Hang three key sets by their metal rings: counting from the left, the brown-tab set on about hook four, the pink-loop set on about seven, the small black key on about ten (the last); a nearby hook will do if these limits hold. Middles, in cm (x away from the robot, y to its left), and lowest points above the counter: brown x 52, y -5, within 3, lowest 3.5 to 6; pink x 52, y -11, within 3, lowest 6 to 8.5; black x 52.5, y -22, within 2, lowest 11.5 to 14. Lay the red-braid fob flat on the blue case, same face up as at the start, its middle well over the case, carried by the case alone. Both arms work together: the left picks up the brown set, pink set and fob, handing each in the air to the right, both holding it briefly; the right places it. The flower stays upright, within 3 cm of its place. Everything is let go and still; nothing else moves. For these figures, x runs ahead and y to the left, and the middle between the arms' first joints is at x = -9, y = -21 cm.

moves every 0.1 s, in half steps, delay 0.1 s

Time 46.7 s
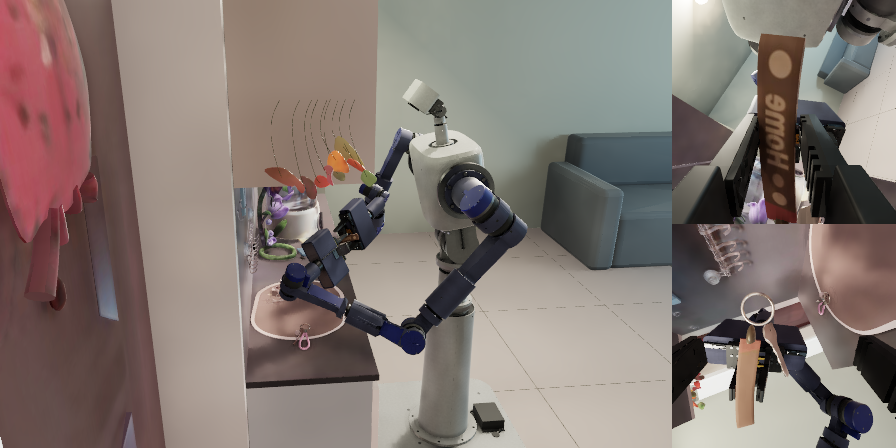C520 R502667679449522417538593501075e534702811 L508657661553482583543590492020e549697584

R510478481485496488500e501500492
R503492494494498497500e500500498
hold
hold
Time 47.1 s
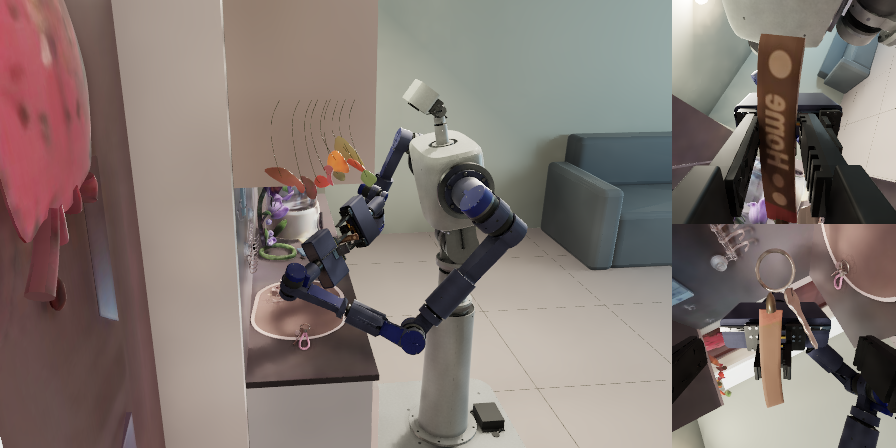C520 R504663675453517413544590493075e535702809 L508657661553482583543590492020e549697584

hold
hold
R495502489500500498491
R490506479498500500491
R487506474
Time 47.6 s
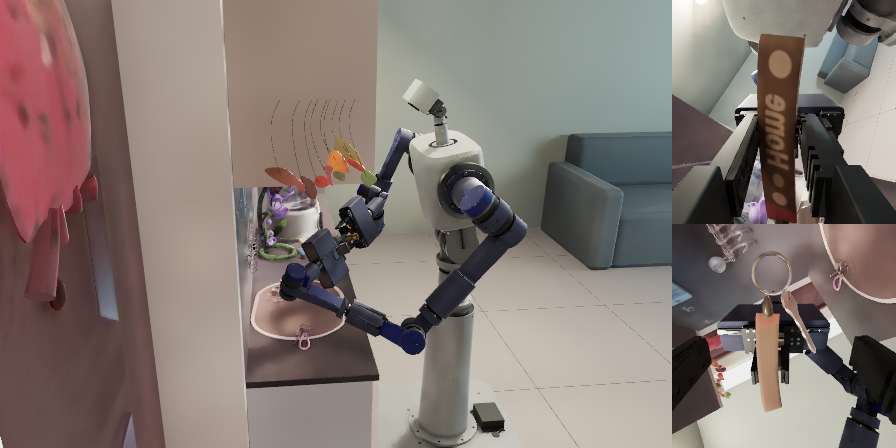C520 R503664674453517414544589493069e535702808 L508657661553482583543590492020e549697584

R488506479
R488504479498500500492
R488506477498500500492
R487506476
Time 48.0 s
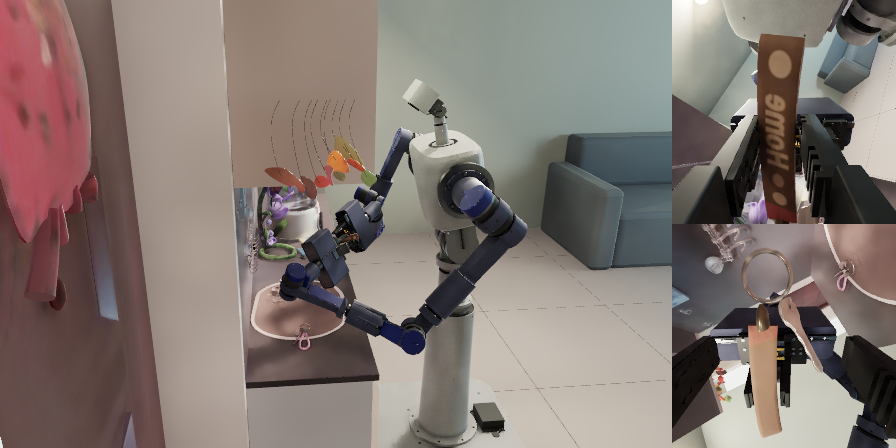C520 R500665669452516413545589491061e535702805 L508657661553482583543590492020e549697584

R490504481
R490504481
R488504479
R493500487500498500460
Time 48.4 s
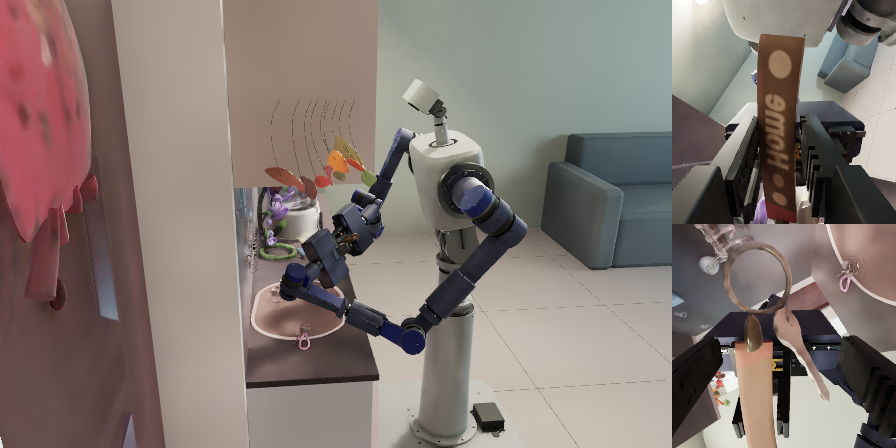C520 R498666665452516413545589491059e534702803 L508657661553482583543590492020e549697584

R498498498500498500460
R500500500500500500460
R500500500500500500460
R500500500500500500460
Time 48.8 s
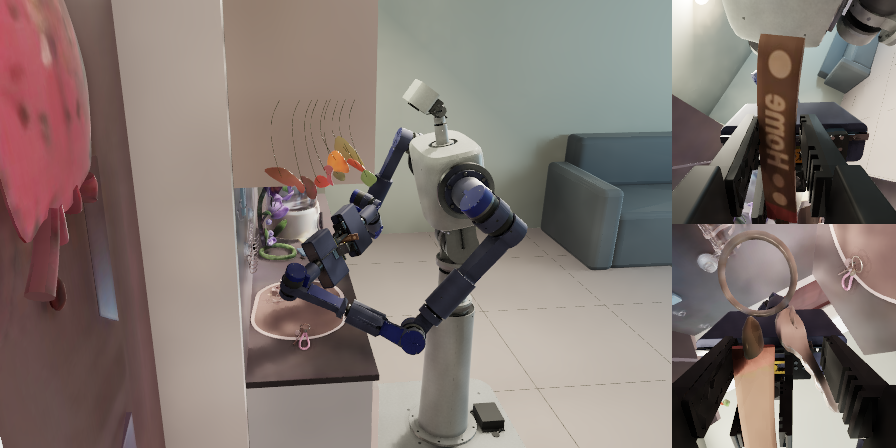C520 R497666664453515413545589491041e533701801 L508657661553482583543590493020e549697584

R500500500500500500460
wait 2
L500500500500500500540
L500500500500500500540
L500500500500500500532
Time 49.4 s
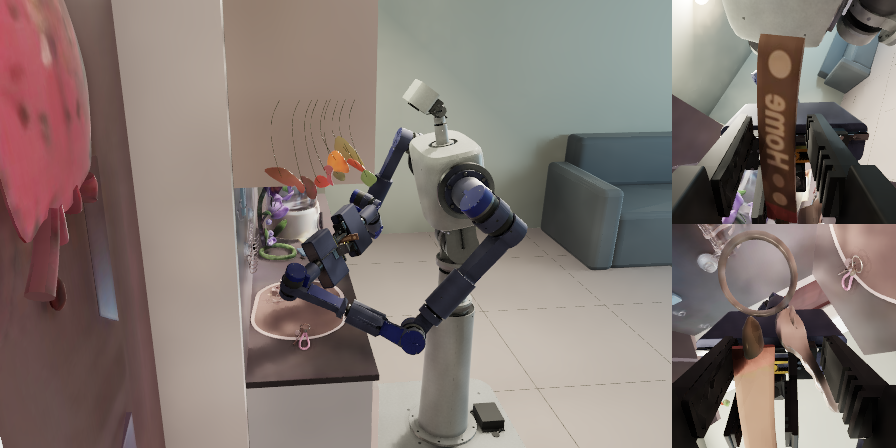C520 R497666664453515413545589491041e533701801 L508657661553482583543590493035e549697584

L500500500500500500515
hold
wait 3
R507484513 L488484483
R513468526 L476468463
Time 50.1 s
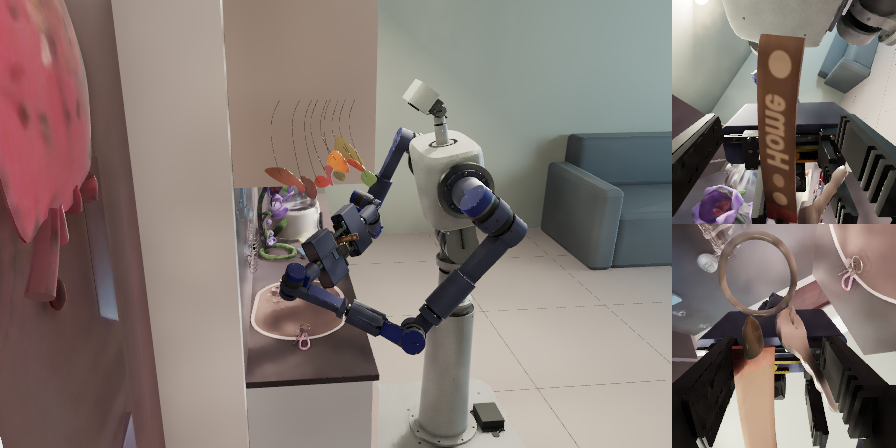C520 R498666664453516413545589492041e533701802 L507657660553481583543590493058e549696584

R517460530 L471462455
R517460532 L471462457
R510476519 L483478476
R502494504 L495492493
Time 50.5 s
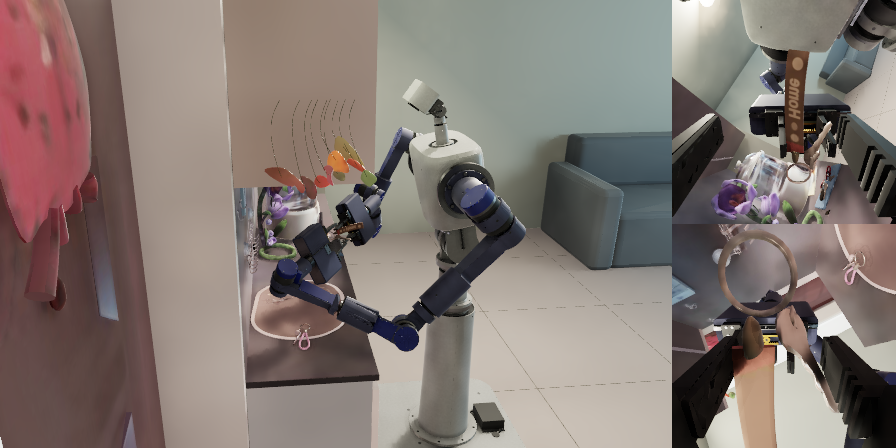C520 R501659670453515413545589492041e531701803 L502649652553481583543590493058e544692580

hold
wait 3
L500502500496500500500e498498498
L501506506490502497500e495494493
L501512512480502496500e491488489
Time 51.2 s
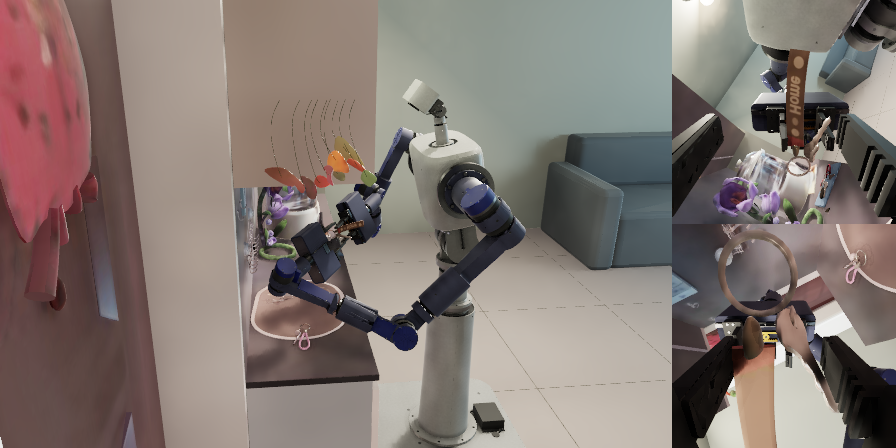C520 R501658670453515413545589492041e531701803 L501649652553482583543590492058e543691580

L500520516470502495500e486482484
L498526518461502492500e482476478
L498534520453500489500e479470474
L496542518447496490500e479464470
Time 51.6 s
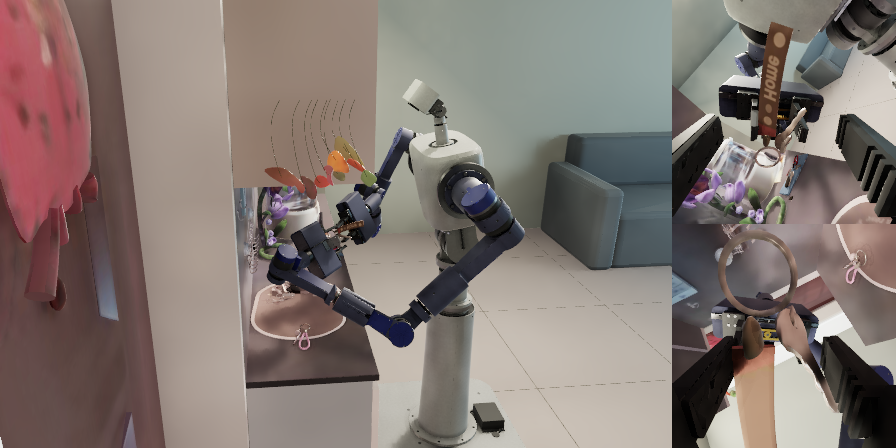C520 R501658670453515413545589492041e531701803 L502653655554497584548583472058e540688577

L493550513443492490500e478460465
L489554507439488489500e476454463
L484560498435484489500e476450463
L479564488433480491500e476448463
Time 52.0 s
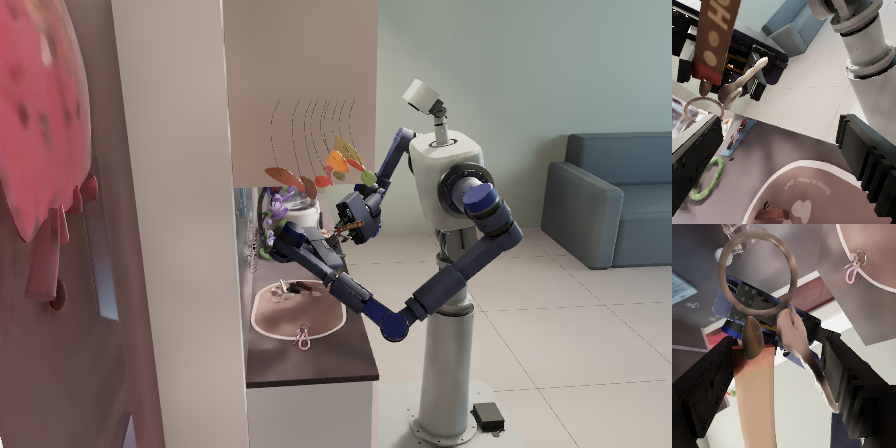C520 R501658670453515413545589492041e531701803 L500665658550532580559555441058e535678569

L476568477433476491500e480444464
L473568467434470493500e482444462
L469566456436466497500e486444462
L465562448438462499500e488442464
